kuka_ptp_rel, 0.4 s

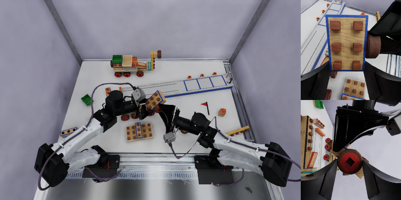R joints 53 53 21 31 -16 -85, 192 -16 256, 34 94 1, 7 -4 100, 51. L joints -36 60 41 3 30 6, 227 36 233, 37 -90 -22, -92 -39 5, 63. Camera -173 15 960, 51 2 -86, 1 -100 -2

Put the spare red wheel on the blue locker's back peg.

R: PTP_REL {A1 1.01, A2 -1.40, A3 0.63, A4 -2.61, A5 1.23, A6 0.23}
R: GRIP(10.7)
L: PTP_REL {A1 -0.02, A2 0.03, A3 0.07, A4 -0.02, A5 0.00, A6 -0.12}
L: GRIP(22.2)
